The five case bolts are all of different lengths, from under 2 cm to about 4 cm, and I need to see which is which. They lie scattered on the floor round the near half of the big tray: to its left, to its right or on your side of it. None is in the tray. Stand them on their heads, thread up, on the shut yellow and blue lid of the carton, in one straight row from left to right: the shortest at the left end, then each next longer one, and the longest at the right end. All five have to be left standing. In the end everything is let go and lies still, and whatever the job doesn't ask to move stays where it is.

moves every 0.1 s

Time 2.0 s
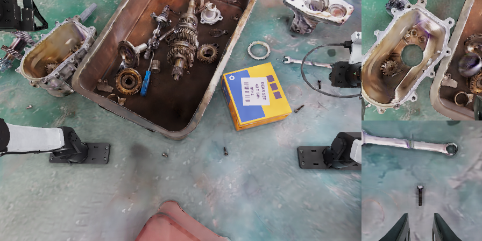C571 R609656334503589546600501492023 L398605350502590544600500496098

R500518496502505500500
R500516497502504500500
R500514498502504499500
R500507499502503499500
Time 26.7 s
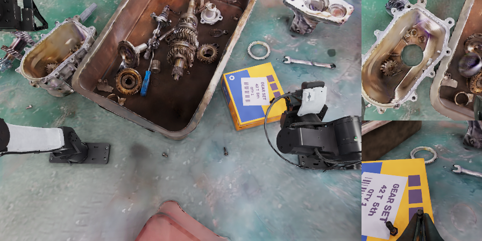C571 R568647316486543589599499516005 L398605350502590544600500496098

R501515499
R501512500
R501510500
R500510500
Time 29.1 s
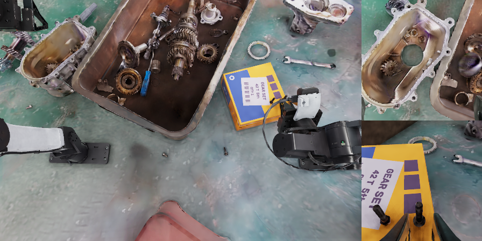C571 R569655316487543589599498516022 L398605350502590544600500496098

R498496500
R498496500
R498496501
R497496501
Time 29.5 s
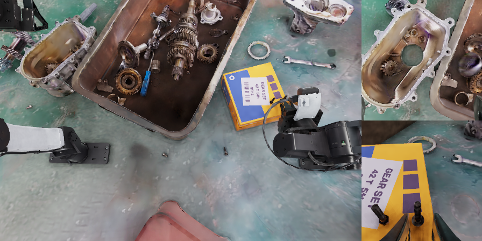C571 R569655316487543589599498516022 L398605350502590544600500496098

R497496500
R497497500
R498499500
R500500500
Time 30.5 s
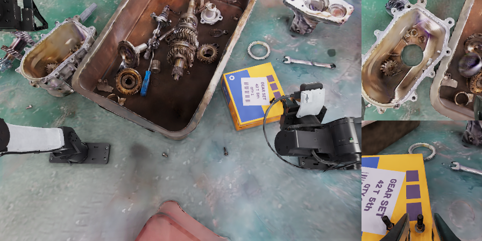C571 R569648316487544589599497516022 L398605350502590544600500496098

R489456496499495502500
R480447490499490500500
R471455485498488500500
R466469481498487499500
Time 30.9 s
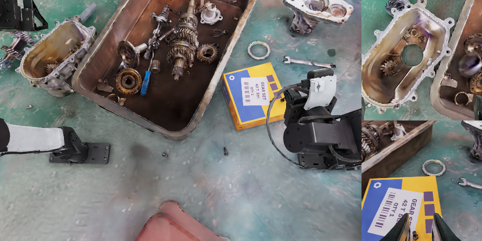C571 R562631314479544588597501523022 L398605350502590544600500496098

R465481480498488497500
R474490484498491496500
R473493483498491496500
R469493481498491497500
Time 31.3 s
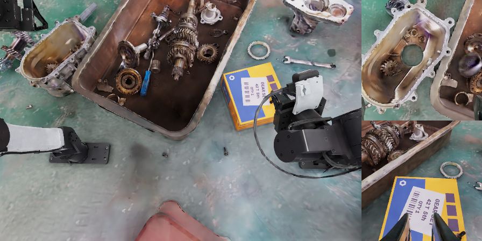C571 R552626309473546585595499531022 L398605350502590544600500496098

R463493477498489497500
R472496482499491498500
R471498482499491498500
R467500480498490498500
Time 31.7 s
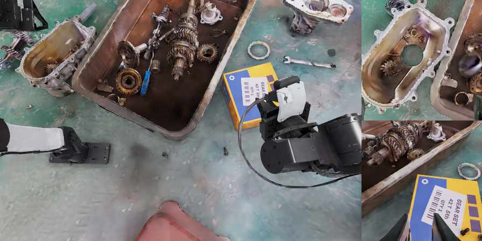C571 R541625304466547581592499539022 L398605350502590544600500496098

R461501476498489497500
R473502481499491497500
R472504481499490497500
R468505479498489497500
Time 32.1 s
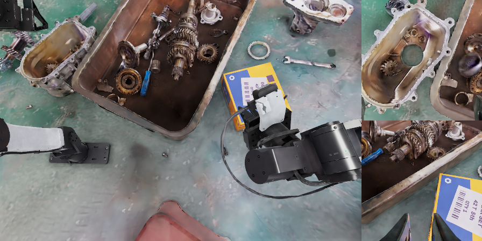C571 R531625299460549578589499546022 L398605350502590544600500496098

R463506476498487496500
R463510475499486495500
R463512475499486495500
R467513477499487495500
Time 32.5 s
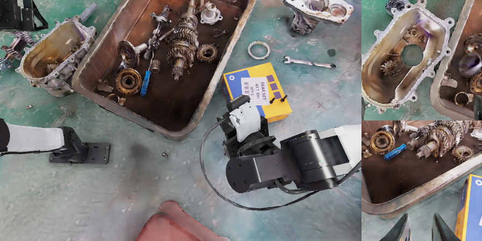C571 R518628293452551572583499556022 L398605350502590544600500496098

R468516476499486495500
R466517475498485495500
R472516477499486495500
R472519477499485494500
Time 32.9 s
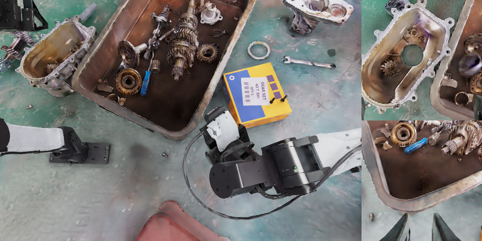C571 R508632288445553565576500565022 L398605350502590544600500496098

R470522476498483495500
R476519479499486495500
R478523480499485494500
R476525480498484495500
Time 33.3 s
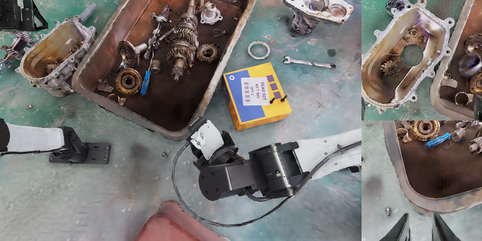C571 R499637283438554556568501574022 L398605350502590544600500496098

R475531479498483495500
R478537480499484493500
R484540484500488493500
R488541487500492493500
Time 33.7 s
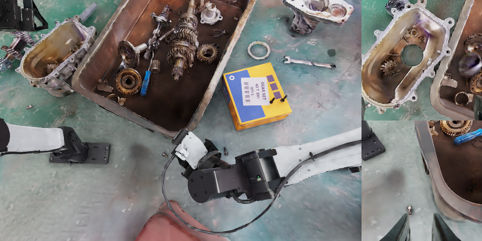C571 R490645277432556547558502582022 L398605350502590544600500496098

R492540491500495494500
R494538492500496495500
R496534493501497496500
R499533494501498496500
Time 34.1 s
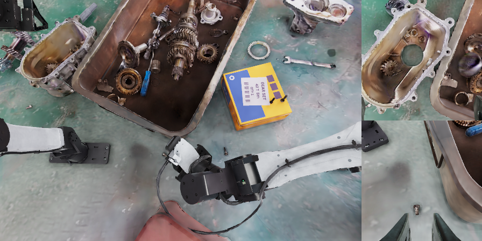C571 R486653276431556546556502583022 L398605350502590544600500496098

R501532494501498495500
R503531495501498495500
R505524496501498496500
R506521496501498496500
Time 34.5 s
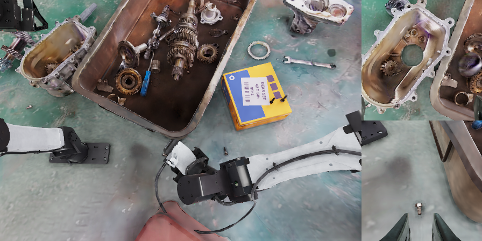C571 R484658275431557546556501583022 L398605350502590544600500496098

R507522497501498496500
R507522497501498496500
R507523498501498495500
R506522499501498495500
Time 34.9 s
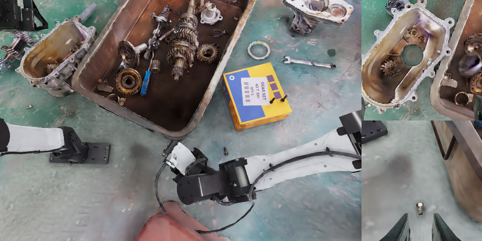C571 R483660275431556546556502583022 L398605350502590544600500496098

R505522499501498495500
R504523499501498495500
R504521499501498496500
R504517499500498496500
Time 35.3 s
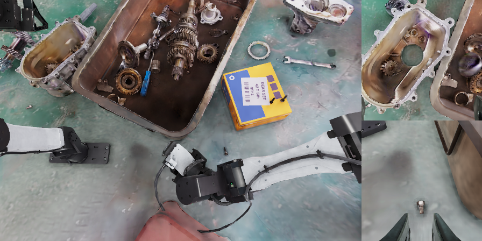C571 R483663275431557546556501583022 L398605350502590544600500496098

R505514500500498496500
R506513500500498496500
R506513500500498496500
R506513500501499496500
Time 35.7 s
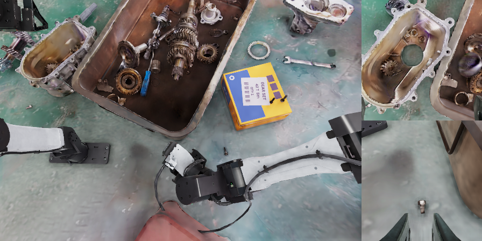C571 R483663275431557545555501583022 L398605350502590544600500496098

R506513501501499496500
R506512501501499497500
R505509501
R503505500
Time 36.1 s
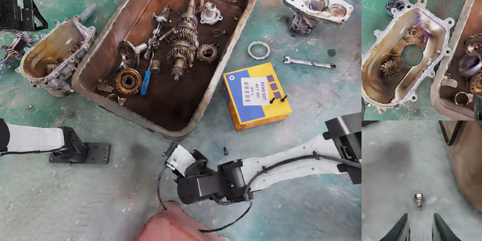C571 R484666275432559545555499584022 L398605350502590544600500496098

hold
hold
hold
R495507503
R491513505500499500500
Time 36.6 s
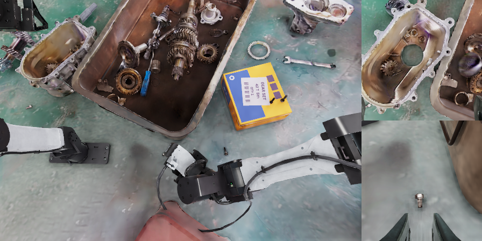C571 R484667275432558545555499584022 L398605350502590544600500496098

R492513505
R492511504
R490506502
R489505502499498501500
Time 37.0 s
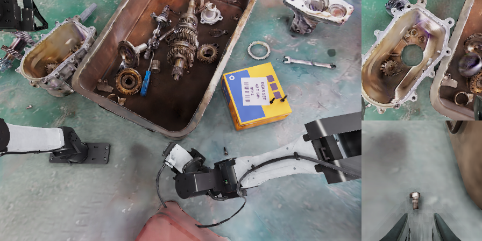C571 R483673277433560544554498584022 L398605350502590544600500496098

R489503502
R489499500
R490499500
R490501500
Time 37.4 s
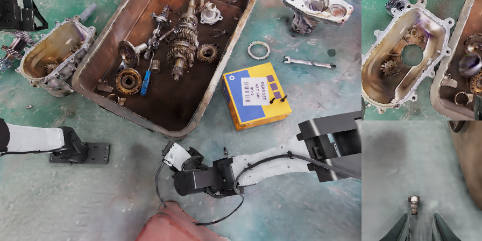C571 R481674278432559544553498585022 L398605350502590544600500496098

R491501499
R492502499
R493502499
R494503499
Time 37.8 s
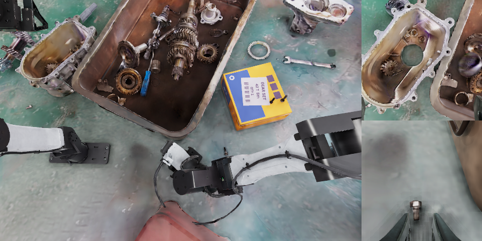C571 R480674278432558544553499585022 L398605350502590544600500496098

R494504499
R495506499
R496506499
R497506499
